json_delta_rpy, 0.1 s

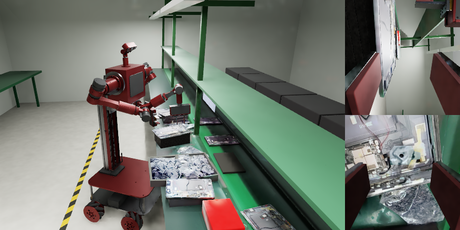R 461 15 173, 7 1 -100, 88 47 6, 51. L 228 95 127, 76 -65 0, -3 -4 100, 41. Camera 1030 -1740 911, -32 88 -34, 94 34 0

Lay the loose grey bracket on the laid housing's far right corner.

{"right": {"position": {"x": -1.3, "y": -2.4, "z": 5.2}, "grip": 0.54}}
